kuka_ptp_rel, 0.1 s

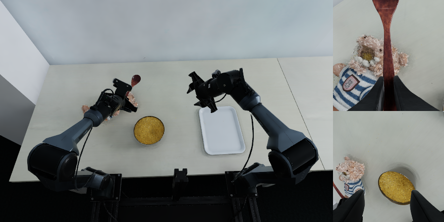R joints 30 80 -75 16 62 79, 282 -88 287, 28 37 -89, -75 -50 -44, 49. L joints -21 78 -46 25 25 -11, 346 216 187, 65 -6 -75, -38 -89 -25, 14. Camera -143 22 931, 49 0 -87, -2 -100 -1

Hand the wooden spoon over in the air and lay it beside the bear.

R: GRIP(49.7)
L: PTP_REL {A1 2.27, A2 -0.33, A3 0.51, A4 0.52, A5 -0.48, A6 -0.44}
L: GRIP(0.0)
